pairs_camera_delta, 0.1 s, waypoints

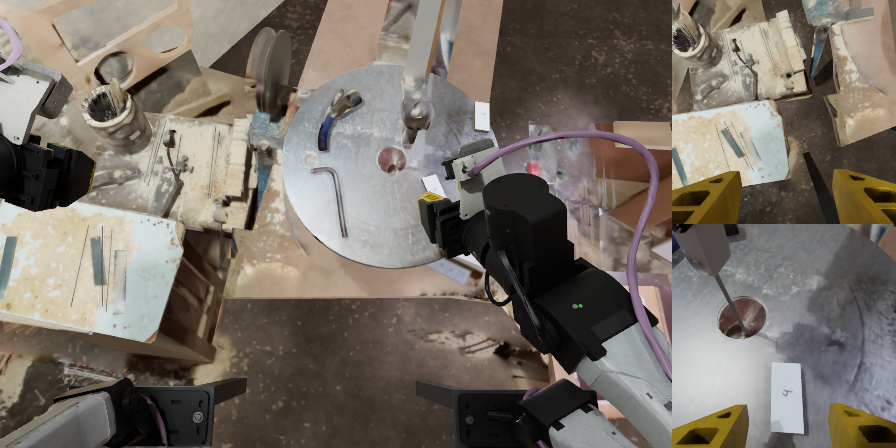R 146 -39 619, -27 -51 82, 94 -32 11, 41. L -307 -67 526, 12 -12 98, 95 31 -8, 48. Camera 627, 1 -27 -96

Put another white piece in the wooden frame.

R: position x=-5 y=-4 z=+27 rotation rx=-0.3 ry=-0.2 rz=+0.5 grip=+1 | L: position x=+0 y=+0 z=+0 rotation rx=+0.0 ry=-0.1 rz=-0.3 grip=+1
